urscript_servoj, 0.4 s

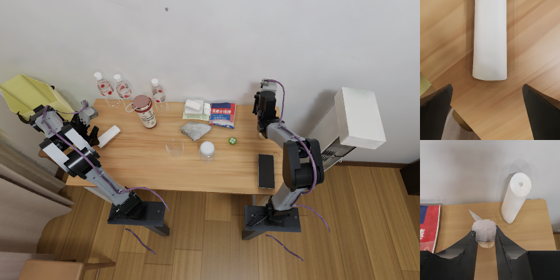R joints 10 97 57 17 13 6, 483 -228 136, 92 -6 -39, -7 -100 -1, 18. L joints 49 112 89 -63 34 86, 297 524 87, 46 -33 -82, -60 -80 -2, 82. Camera -171 -13 977, 47 1 -88, 4 -100 1
servoj([0.1743, 1.6970, 0.9873, 0.2971, 0.2202, 0.1047]) # right
rq_move(201) # right
servoj([0.8614, 1.9581, 1.5501, -1.1061, 0.6006, 1.4942]) # left
rq_move(13) # left

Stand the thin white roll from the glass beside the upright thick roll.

servoj([0.1365, 1.7958, 0.9956, 0.4153, 0.1378, 0.0541]) # right
rq_move(255) # right
servoj([0.8573, 1.9679, 1.5493, -1.1110, 0.6068, 1.4988]) # left
rq_move(11) # left
